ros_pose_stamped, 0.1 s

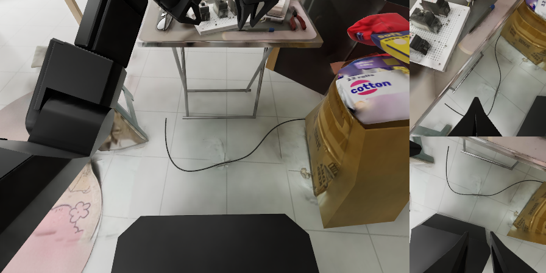R 634 -73 133, 16 6 -99, 31 -95 -1, 26. L 707 37 101, 38 -52 -76, -81 -58 0, 0. Base. Camera 217 23 347, 51 0 -86, -1 -100 -1
right_pose: {position: {x: 0.6337, y: -0.0730, z: 0.1327}, orientation: {x: -0.984, y: -0.155, z: -0.083, w: 0.016}}
right_gripper: {position: 0.0261}
left_pose: {position: {x: 0.7065, y: 0.0369, z: 0.1008}, orientation: {x: 0.836, y: -0.428, z: 0.305, w: 0.158}}
left_gripper: {position: 0.0000}
base: {forward: 0.0000, left: 0.0000, turn_left: 0.000}

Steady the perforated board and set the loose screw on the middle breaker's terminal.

right_pose: {position: {x: 0.6334, y: -0.0732, z: 0.1325}, orientation: {x: -0.984, y: -0.155, z: -0.082, w: 0.016}}
left_pose: {position: {x: 0.7065, y: 0.0369, z: 0.1009}, orientation: {x: 0.836, y: -0.428, z: 0.305, w: 0.158}}
base: {forward: 0.0093, left: 0.0020, turn_left: 0.000}
